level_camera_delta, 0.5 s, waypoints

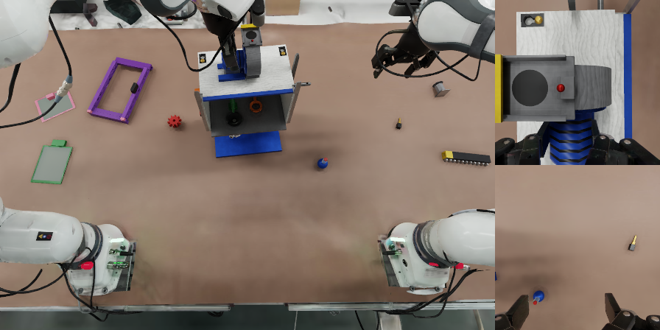R 410 602 496, 0 100 0, 100 0 1, 83. L -41 535 495, 14 99 3, 13 1 -99, 44. Camera 935, -1 94 35, 100 1 0

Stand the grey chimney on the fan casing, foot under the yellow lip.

R500500500500500500501 L500498499500500500513
